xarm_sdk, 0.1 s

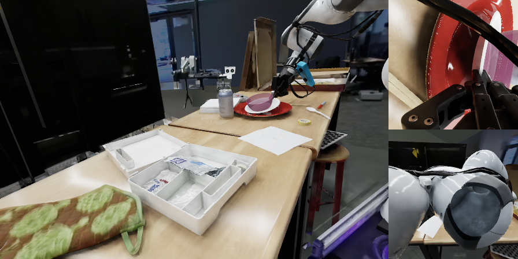R 584 -221 54, 0 77 -64, 2 64 77, 5. Camera -55 579 286, 82 -46 -35, -52 -85 -10
arm.set_servo_cartesian([584.0, -220.8, 53.8, 130.0, -1.0, 179.2])
arm.set_gripper_position(48)

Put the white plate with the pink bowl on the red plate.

arm.set_servo_cartesian([583.8, -222.3, 33.1, 133.8, 0.2, 179.8])
arm.set_gripper_position(0)
